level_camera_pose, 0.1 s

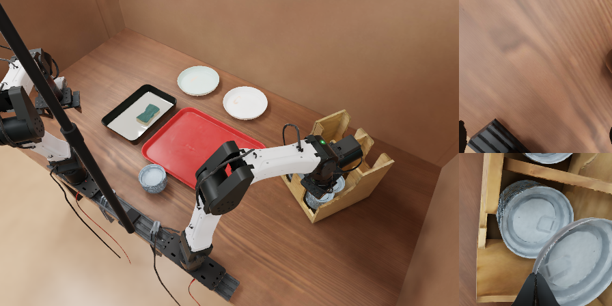R 271 816 460, 27 94 20, 73 -34 59, 1. L -583 820 763, -4 99 14, 96 0 26, 95. Camera 965, 0 81 58, 100 0 0
R568704365527594520573466559001 L354705441496599514596500526095

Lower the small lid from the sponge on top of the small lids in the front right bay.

R566705366526594522573466560000
